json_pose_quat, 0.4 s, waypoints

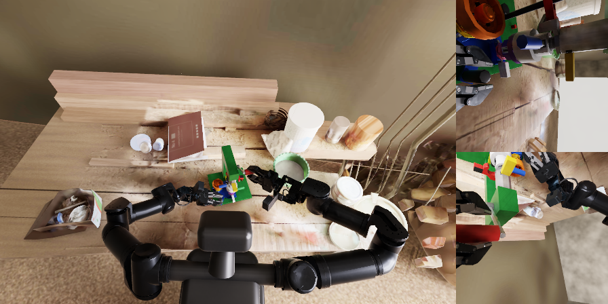R 425 -107 328, 53 83 -20, 24 8 97, 42. L 403 33 57, 5 -93 -38, -100 -5 0, 29. Camera -110 -7 1276, 56 0 -83, 4 -100 2
{"right": {"position": [0.425, -0.107, 0.328], "rotation": [0.128, 0.275, 0.723, 0.621], "gripper": 0.042}, "left": {"position": [0.403, 0.033, 0.057], "rotation": [0.385, 0.601, -0.572, 0.404], "gripper": 0.029}}

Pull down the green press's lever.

{"right": {"position": [0.408, -0.112, 0.295], "rotation": [0.150, 0.259, 0.709, 0.638], "gripper": 0.040}, "left": {"position": [0.403, 0.034, 0.057], "rotation": [0.382, 0.604, -0.571, 0.404], "gripper": 0.028}}
